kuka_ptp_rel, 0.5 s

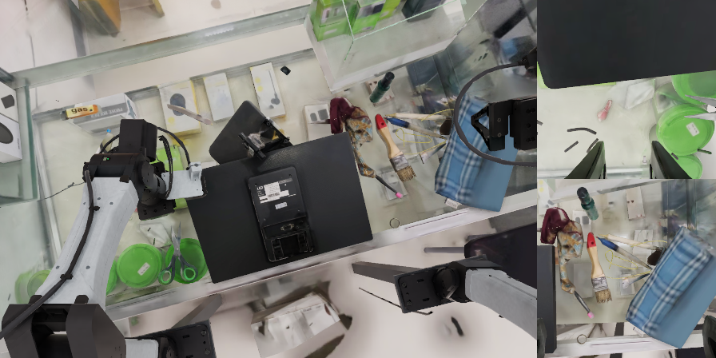R joints -12 77 97 -85 -5 -10, 271 -354 307, 44 0 -90, -2 -100 -1, 98. L joints -13 103 72 -59 0 75, 310 241 64, -1 1 -100, -100 -3 1, 28. Camera 154 48 842, 18 -4 -98, -22 -98 0

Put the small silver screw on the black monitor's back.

L: PTP_REL {A1 7.54, A2 -2.96, A3 -7.94, A4 4.88, A5 -0.19, A6 6.22}
L: GRIP(28.3)
